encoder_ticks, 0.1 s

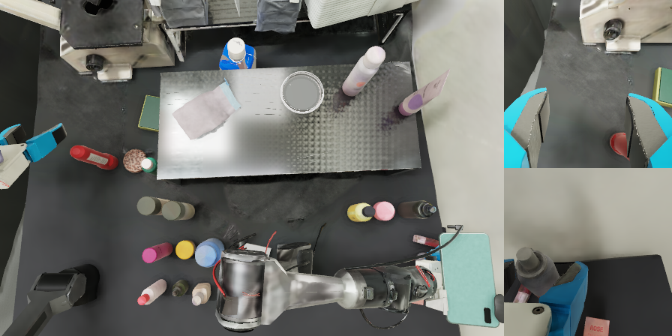R joints -98 61 -29 8 14 127, -48 -630 103, -10 -73 -67, -99 14 -1, 74. L joints -2 59 -59 6 46 130, 358 271 178, 71 0 -71, -1 -100 0, 79. Camera 120 -193 855, 15 0 -99, -10 -100 -1
937,2742,1713,2143,2203,3496,74,2022,2720,1374,2120,2577,3527,79

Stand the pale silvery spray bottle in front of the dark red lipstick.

938,2735,1713,2136,2211,3507,74,2022,2720,1374,2120,2577,3527,80
